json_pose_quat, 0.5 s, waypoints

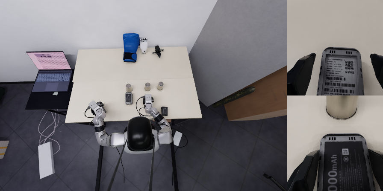R 348 -72 20, 80 -2 -60, -2 -100 1, 63. L 282 373 83, 64 50 -59, 62 -78 0, 73. Camera 0 -15 1006, 35 -2 -94, -6 -100 0
{"right": {"position": [0.348, -0.072, 0.020], "rotation": [0.010, 0.893, -0.006, 0.450], "gripper": 0.063}, "left": {"position": [0.282, 0.373, 0.083], "rotation": [0.148, -0.841, -0.293, -0.430], "gripper": 0.073}}

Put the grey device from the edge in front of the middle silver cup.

{"right": {"position": [0.352, -0.073, 0.023], "rotation": [0.008, 0.891, -0.012, 0.454], "gripper": 0.052}}
